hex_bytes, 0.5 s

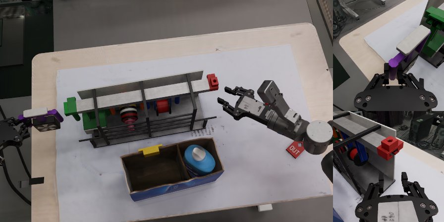R 165 892 381, -79 26 55, 57 0 82, 32. L -379 889 307, 51 43 74, 82 0 -57, 14. Camera 1030, 0 93 36, 100 0 0

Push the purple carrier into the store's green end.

8008008008008008008917F28E390B7FE806808FFF
